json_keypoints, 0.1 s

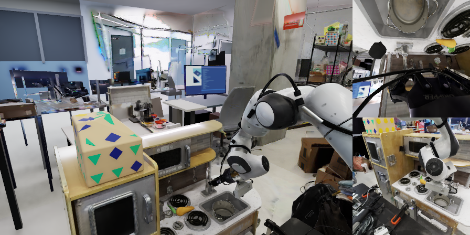R 716 -142 219, 75 15 -64, -18 98 3, 49. Camera -21 553 864, 82 -51 -27, -53 -85 0
{"arm": {"points": [626.0, -160.7, 295.3, 722.5, -176.4, 217.6, 710.4, -108.3, 219.6]}}

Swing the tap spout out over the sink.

{"arm": {"points": [630.1, -152.3, 301.6, 727.2, -171.2, 225.4, 716.2, -103.3, 225.7]}}
